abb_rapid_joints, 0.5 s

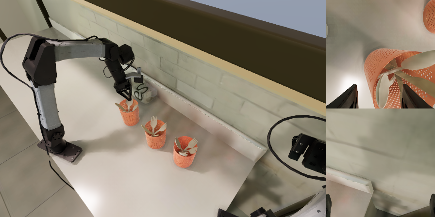R joints -42 39 64 -67 -34 -25, 189 -446 311, 83 0 -56, -2 -100 -3, 98. L joints -20 107 88 -68 24 37, 316 214 129, -10 -40 -91, -83 -47 30, 44. Camera -171 -170 713, 61 26 -75, 39 -92 0
T_ROB_R: MoveAbsJ [-42.4,39.3,64.1,-67.2,-33.9,-24.8], vmax, fine, tool0;
T_ROB_R: g_MoveTo 98.2;
T_ROB_L: MoveAbsJ [-20.0,107.4,87.9,-67.8,24.1,37.4], vmax, fine, tool0;
T_ROB_L: g_MoveTo 44.4;

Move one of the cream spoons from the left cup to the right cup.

T_ROB_L: MoveAbsJ [-20.0,106.4,87.6,-67.4,23.5,37.0], vmax, fine, tool0;
T_ROB_L: g_MoveTo 44.1;
